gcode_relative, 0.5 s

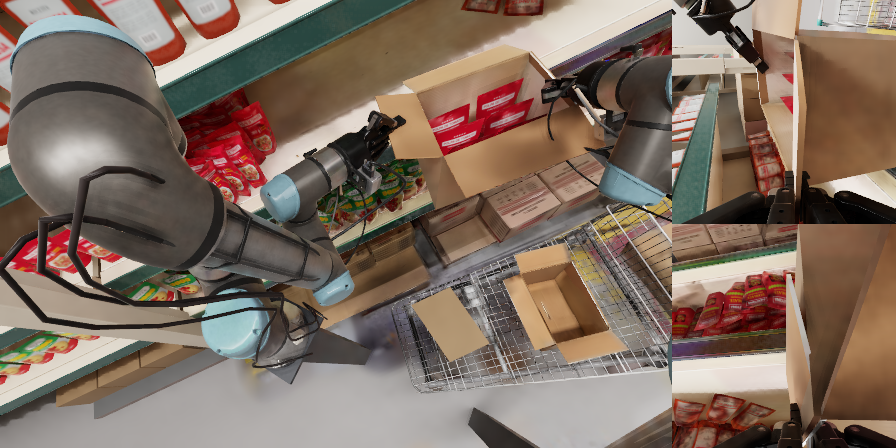R 704 -16 206, 60 47 -65, -64 77 -3, 6. L 495 234 239, 91 -32 -26, -21 18 -96, 5. Camera 79 26 771, 27 37 -89, 45 -86 -23

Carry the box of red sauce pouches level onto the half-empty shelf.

T1 G91 G1 X14.6 Y7.3 Z16.1 A0.1 B-0.2 C2.0 S0.2
T2 G91 G1 X6.8 Y1.0 Z14.1 A-1.9 B-1.1 C1.9 S0.0
